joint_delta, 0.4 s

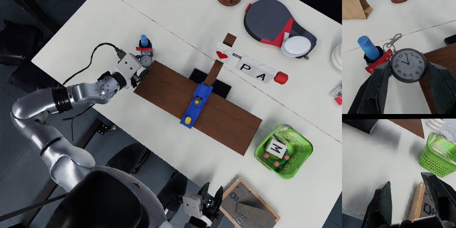R joints 52 -63 15 -50 -9 10 -37, 167 -181 83, 95 10 -31, 28 -72 63, 41. L joints -26 88 -29 -28 -81 19 30, 345 214 141, 91 -7 -42, -17 -96 -20, 40. Camera 137 -44 833, 18 13 -98, 59 -81 0

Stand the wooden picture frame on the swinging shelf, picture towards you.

R521618597831329365245506 L269379431573570682149460
